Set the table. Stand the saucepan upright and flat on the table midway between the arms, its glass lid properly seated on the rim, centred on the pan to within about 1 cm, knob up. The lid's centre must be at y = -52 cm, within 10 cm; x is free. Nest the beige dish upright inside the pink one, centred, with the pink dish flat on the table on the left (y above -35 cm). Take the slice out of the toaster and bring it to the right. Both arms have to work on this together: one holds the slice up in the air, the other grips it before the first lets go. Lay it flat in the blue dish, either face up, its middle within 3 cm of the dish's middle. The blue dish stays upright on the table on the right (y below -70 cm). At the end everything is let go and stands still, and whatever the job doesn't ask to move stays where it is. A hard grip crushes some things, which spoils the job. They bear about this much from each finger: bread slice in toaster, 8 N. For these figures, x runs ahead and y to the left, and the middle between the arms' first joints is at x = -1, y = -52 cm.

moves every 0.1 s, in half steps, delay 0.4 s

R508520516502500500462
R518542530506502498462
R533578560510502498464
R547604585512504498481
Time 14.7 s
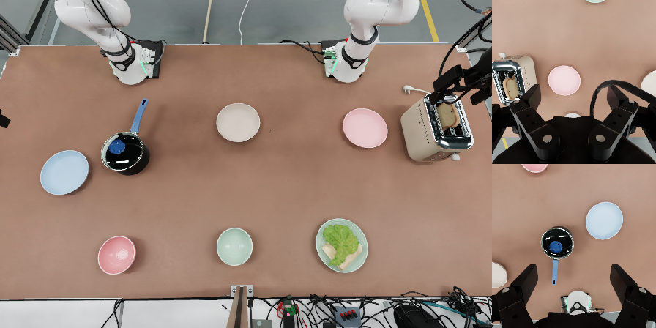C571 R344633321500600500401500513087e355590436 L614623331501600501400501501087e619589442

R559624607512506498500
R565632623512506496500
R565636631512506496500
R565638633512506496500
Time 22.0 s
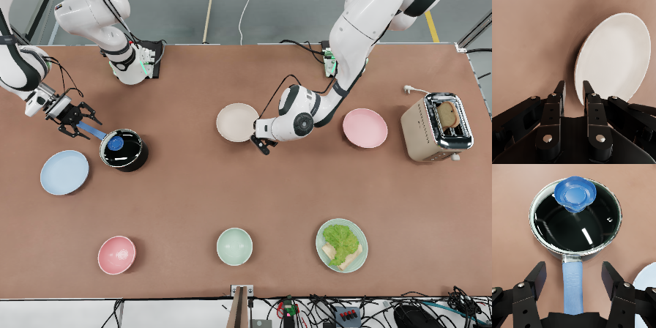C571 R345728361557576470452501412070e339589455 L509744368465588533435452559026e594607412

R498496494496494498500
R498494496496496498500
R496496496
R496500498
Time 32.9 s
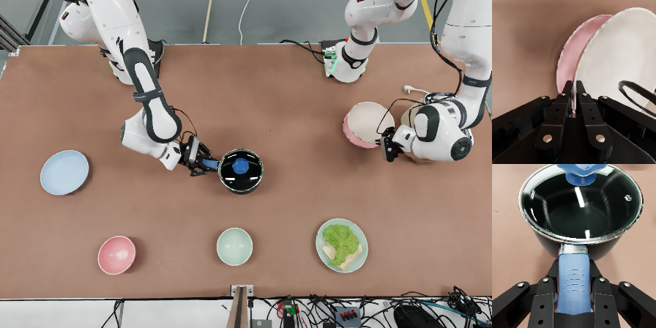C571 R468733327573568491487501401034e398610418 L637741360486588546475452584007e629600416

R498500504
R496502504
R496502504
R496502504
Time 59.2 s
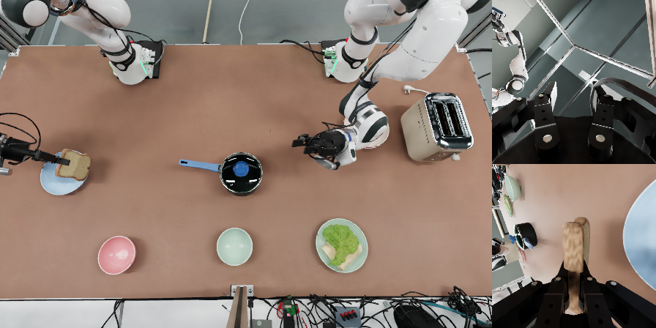C571 R326722326577563491439577519013e343609402 L538678326417453468555446436050e620608405

R488510478494490504500 L500502496
R494504480494490502500
R494504484494492502500
R492504486494492502500
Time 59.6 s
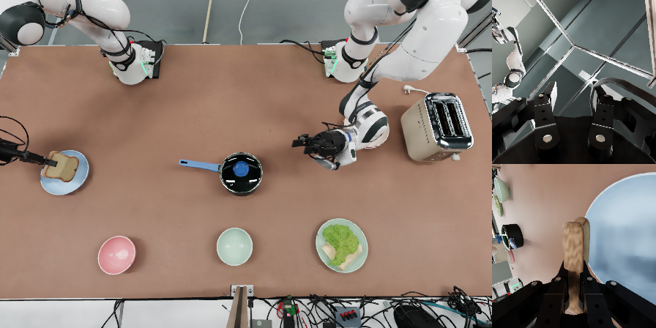C571 R311729327574566489436575514013e337616397 L538678326417453468555446436050e620608405

R492506488496494502500
R494508492
R496506496
R496502498
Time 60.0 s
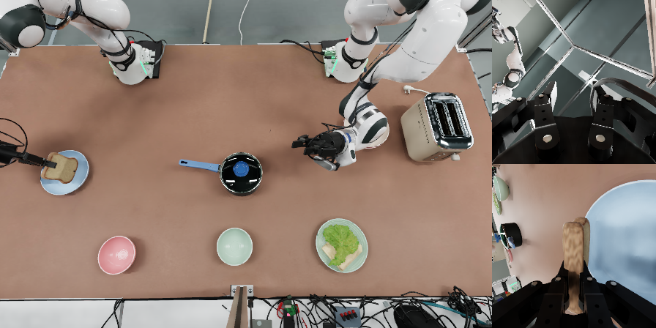C571 R310729325574566489435575512013e336617396 L538678325418453468555446436050e620608405

R498498500
R500496500
R500494500
R502496500
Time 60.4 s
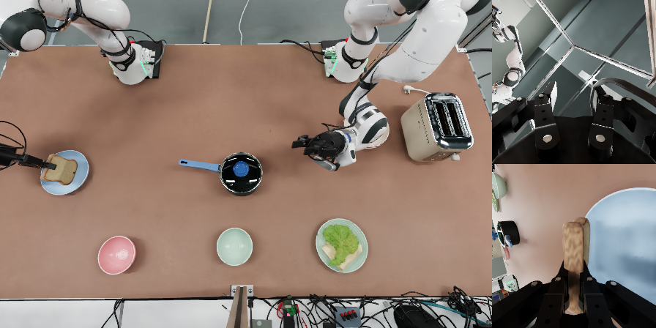C571 R310730324574567491434574509013e336619395 L538678325418453468555446436050e620609405

R504496498
R504496498
R504496498
R504496498
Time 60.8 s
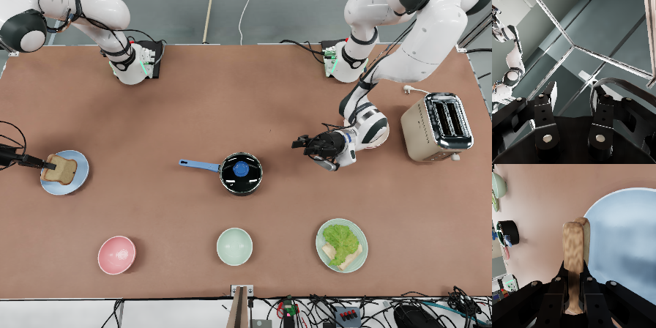C571 R309730324574567491434574509013e336619395 L538678325418453468555447436050e620609405

R504496498
R504496498
R504496498
R504496498
R504496500
R504498500
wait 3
R504522500
R504542500
R502552498
R496560496
R490558494
